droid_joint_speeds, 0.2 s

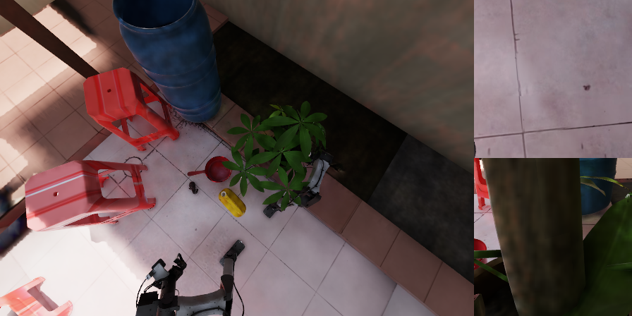R joints -78 105 98 -95 -83 -99, 229 -506 315, 97 23 -11, 23 -97 -5, 85. L joints 40 89 110 -89 18 37, 270 390 313, 47 0 -88, -1 -100 0, 98. Camera 283 -108 1137, 16 -16 -97, -72 -70 0

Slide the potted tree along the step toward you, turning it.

[0.00, 0.01, 0.02, -0.09, 0.01, -0.04, 0.14, 0.00, 0.00, 0.00, 0.00, 0.00, 0.00, 0.00]
